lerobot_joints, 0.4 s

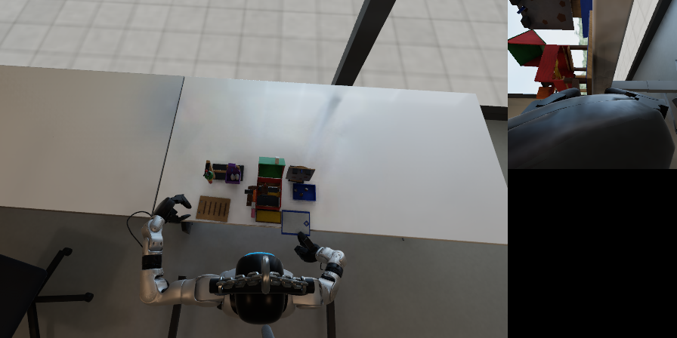R joints 0 -27 -20 30 77 75 -13, 216 -179 -1, 84 54 1, 2 0 -100, 28, tips -30 65 134, -29 96 126, -56 38 53. L joints 7 71 16 -2 -26 13 -33, 259 265 184, 3 -87 -49, 100 4 -1, 21, tips 29 68 127, 29 96 124, 58 42 50. Camera 26 15 1137, 40 1 -92, 3 -100 0
{"right_j1.pos": -0.4, "right_j2.pos": -27.4, "right_j3.pos": -19.5, "right_j4.pos": 29.9, "right_j5.pos": 77.2, "right_j6.pos": 74.9, "right_j7.pos": -13.1, "right_grip.pos": 29, "right_thumb_x.pos": -29.5, "right_thumb_y.pos": 64.6, "right_thumb_z.pos": 134.0, "right_index_x.pos": -28.8, "right_index_y.pos": 96.3, "right_index_z.pos": 126.1, "right_middle_x.pos": -56.1, "right_middle_y.pos": 38.5, "right_middle_z.pos": 53.1, "left_j1.pos": 6.9, "left_j2.pos": 71.2, "left_j3.pos": 15.9, "left_j4.pos": -2.1, "left_j5.pos": -25.6, "left_j6.pos": 12.5, "left_j7.pos": -33.3, "left_grip.pos": 22, "left_thumb_x.pos": 28.7, "left_thumb_y.pos": 67.8, "left_thumb_z.pos": 127.3, "left_index_x.pos": 29.3, "left_index_y.pos": 96.1, "left_index_z.pos": 123.8, "left_middle_x.pos": 58.3, "left_middle_y.pos": 42.5, "left_middle_z.pos": 50.4}

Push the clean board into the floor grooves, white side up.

{"right_j1.pos": -2.1, "right_j2.pos": -27.8, "right_j3.pos": -16.5, "right_j4.pos": 30.8, "right_j5.pos": 81.6, "right_j6.pos": 73.0, "right_j7.pos": -16.6, "right_grip.pos": 0, "right_thumb_x.pos": -29.0, "right_thumb_y.pos": 70.3, "right_thumb_z.pos": 132.6, "right_index_x.pos": -27.6, "right_index_y.pos": 92.5, "right_index_z.pos": 125.0, "right_middle_x.pos": -56.1, "right_middle_y.pos": 38.5, "right_middle_z.pos": 53.0, "left_j1.pos": 6.9, "left_j2.pos": 71.2, "left_j3.pos": 15.9, "left_j4.pos": -2.1, "left_j5.pos": -25.6, "left_j6.pos": 12.5, "left_j7.pos": -33.3, "left_grip.pos": 28, "left_thumb_x.pos": 28.7, "left_thumb_y.pos": 67.9, "left_thumb_z.pos": 127.3, "left_index_x.pos": 29.2, "left_index_y.pos": 96.0, "left_index_z.pos": 123.8, "left_middle_x.pos": 58.3, "left_middle_y.pos": 42.5, "left_middle_z.pos": 50.4}
